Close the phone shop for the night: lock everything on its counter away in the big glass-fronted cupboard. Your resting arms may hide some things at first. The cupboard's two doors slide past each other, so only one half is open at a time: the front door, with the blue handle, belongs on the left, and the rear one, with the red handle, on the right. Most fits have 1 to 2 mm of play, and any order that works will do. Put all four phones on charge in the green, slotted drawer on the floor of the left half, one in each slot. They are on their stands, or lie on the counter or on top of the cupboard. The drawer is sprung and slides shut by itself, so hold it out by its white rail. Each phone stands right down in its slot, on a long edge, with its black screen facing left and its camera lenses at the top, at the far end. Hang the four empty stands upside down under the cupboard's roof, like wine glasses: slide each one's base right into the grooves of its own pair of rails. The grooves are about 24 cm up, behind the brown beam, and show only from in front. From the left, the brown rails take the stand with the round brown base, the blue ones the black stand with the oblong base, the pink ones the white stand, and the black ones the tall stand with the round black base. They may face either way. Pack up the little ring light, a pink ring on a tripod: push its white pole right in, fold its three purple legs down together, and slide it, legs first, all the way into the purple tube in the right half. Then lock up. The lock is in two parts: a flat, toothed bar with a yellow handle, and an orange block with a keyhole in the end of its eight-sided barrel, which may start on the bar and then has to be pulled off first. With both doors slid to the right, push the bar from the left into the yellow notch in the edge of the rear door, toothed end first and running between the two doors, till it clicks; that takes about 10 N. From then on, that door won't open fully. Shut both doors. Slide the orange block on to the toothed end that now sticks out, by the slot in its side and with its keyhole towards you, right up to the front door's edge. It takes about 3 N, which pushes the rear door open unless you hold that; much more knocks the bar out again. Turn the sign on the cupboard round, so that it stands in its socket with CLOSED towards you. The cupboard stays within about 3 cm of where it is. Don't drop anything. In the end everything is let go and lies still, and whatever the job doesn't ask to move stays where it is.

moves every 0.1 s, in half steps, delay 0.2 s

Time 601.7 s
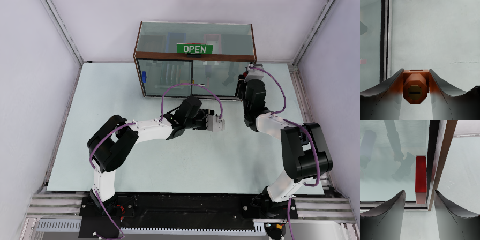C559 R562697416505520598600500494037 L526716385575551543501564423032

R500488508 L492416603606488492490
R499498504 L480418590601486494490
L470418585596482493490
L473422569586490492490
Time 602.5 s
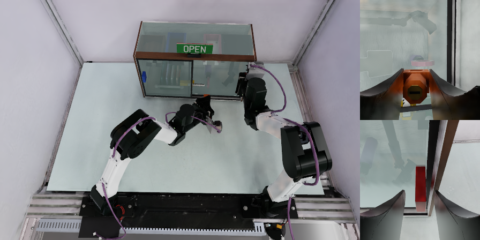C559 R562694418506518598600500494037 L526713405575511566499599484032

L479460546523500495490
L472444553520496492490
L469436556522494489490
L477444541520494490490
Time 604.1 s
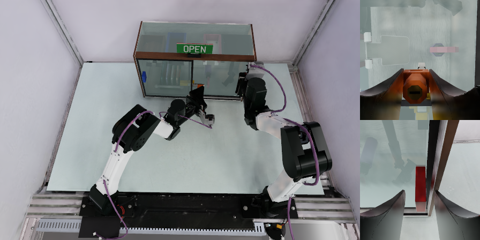C559 R562694418506518598600500494037 L520709416574499567501600501032

L499506498
L500506500
L501506497
L500504500
L499504498
L501504497
L500504500
hold
L501504497
hold
L499504498
hold
R500500500500500500464 L501504497
R500500500500500500464 L501504497
R500500500500500500478 L500504500
R500500500501498502489
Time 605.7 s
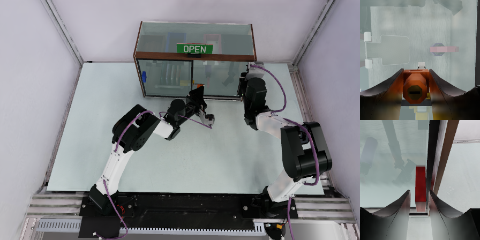C559 R562694418506518598600500494017 L520709416574499568501600501032

R499500498501498502489
R497500499501498502489
hold
hold
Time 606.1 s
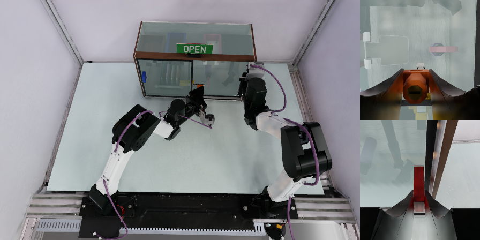C559 R562694418506518598600500494012 L520709416574500568500600500032

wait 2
R479500498
R458500501499496503490
R435500501
R417498503
R425498502
R432500503 L495502506
R442500501 L491502511
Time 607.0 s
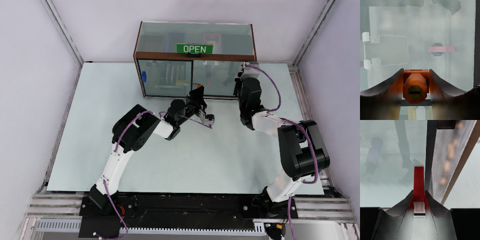C559 R556694418505517598600500494012 L520710416574500568500600500032

R450498501 L490502514
R461500502 L485502519
R473500500 L484502524
R479500500 L490498520
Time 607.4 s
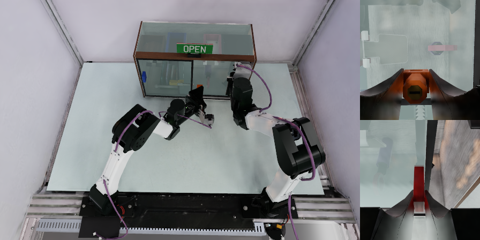C559 R550694419505517598600500495012 L519710416573500568500600500032

R479500500 L491496519
R479500500 L493492519
R479500500 L495492518
R483500499 L491492519
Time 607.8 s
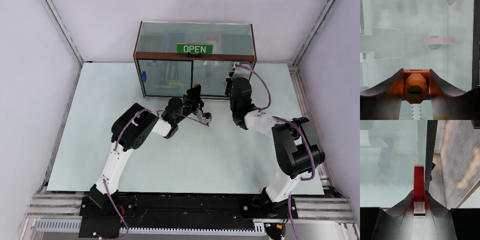C559 R550694419505517598600500495012 L516711419573501568499600499032

R487500500 L491494519
R494500500 L490496520
R496500499 L495494516
R496500499 L498494513
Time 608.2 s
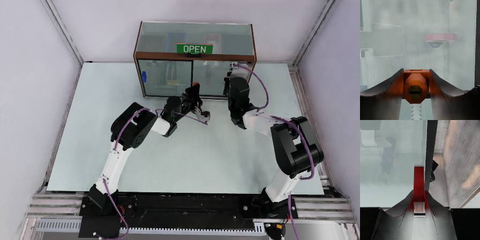C559 R548694419505518598600500495012 L515711421573501568500600499032

L500492508
L500492508
L500492508
L500492508
L498492507
L498494507
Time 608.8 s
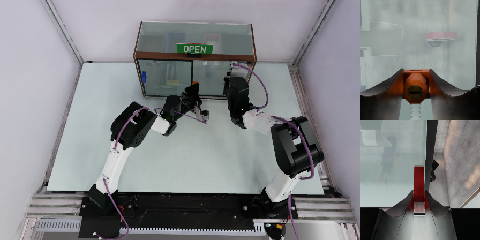C559 R547694419505518598600500495012 L515711422574501568500600499032

L497494505
L497494505
L495494506
L495494506
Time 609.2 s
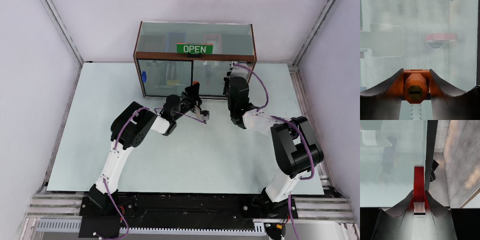C559 R547694419505518598600500495012 L515711422574500567500600500032

L496494508
L495492510
L494492508
L494492508
L494492508
L494492508
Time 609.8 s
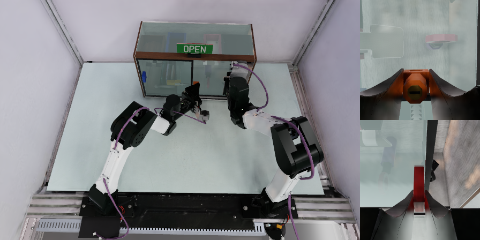C559 R547694419505518598600500495012 L515711422575500566500600500032

L494492508
L494492508
L494492508
L494494508
L494492508
L494492508
L494492508
L494492508
R512500498500502500490 L494492508
R523502499499506498490 L494492508
R523500499 L494492508
R531502499 L494492508
R537502499 L494492508
R537502499 L494492508
R537502497 L494492508
R541502498 L492492509
R543502497501506497490 L490492509500494500490
R545502496501506497490 L490494509502492499490
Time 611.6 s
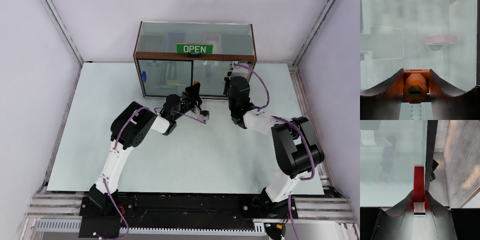C559 R548694419505518598600500495012 L516711422576501565500600499032

R551502496501508497490 L488492510501492497490
R551502496501508497490 L488492510501492497490
R551502496501510497490 L488492510501492497490
R549502495503512495490 L486494509501492497490
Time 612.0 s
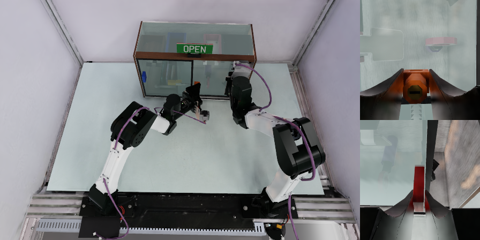C559 R549694419502519598600501498013 L516711422576501565499600499032

R547502496503512495490 L486494509501492497490
R545502496503512495490 L486494509501492497490
R545502496503512495490 L486494509501492497490
R543502497503512495490 L486494509499492498490
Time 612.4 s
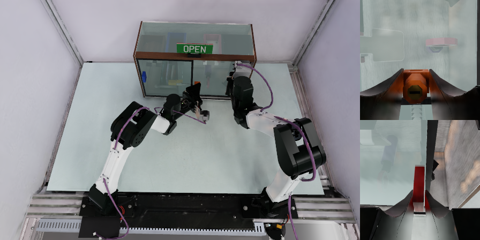C559 R549694419501519598600502498013 L517711422577501564499600499032

R533502498501512496490 L486496509499492498490
R525502499500510494490 L486496509499492498490
R516502499498508494490 L488496508499494498490
R516502497498508494490 L488496508499494498490
